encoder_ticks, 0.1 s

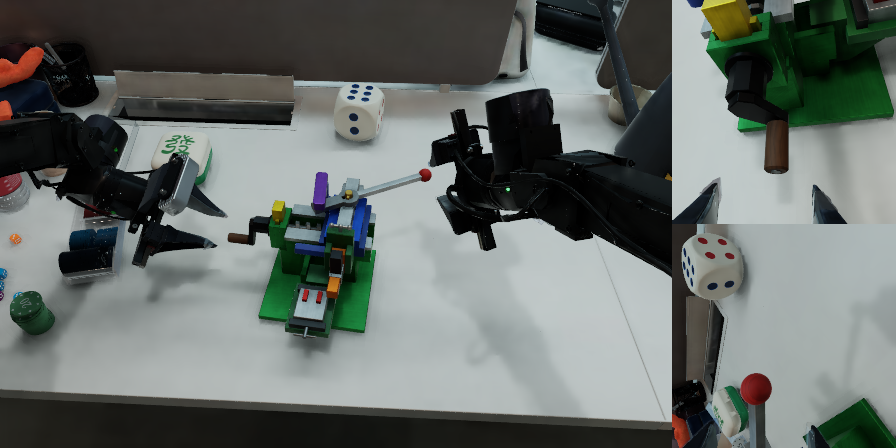R joints 17 100 73 -11 -7 82, 479 -137 156, 69 35 -63, -55 -31 -78, 46. L joints 2 126 96 -54 58 103, 442 172 82, 7 -84 -53, -96 9 -26, 47. Camera -32 -36 616, 68 5 -73, 7 -100 0
2244,3187,2882,1926,1965,2980,46,2068,3478,3146,1434,2704,3218,47

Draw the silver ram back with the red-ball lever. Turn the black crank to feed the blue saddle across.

2245,3189,2888,1936,1964,2999,46,2070,3477,3144,1424,2717,3223,46
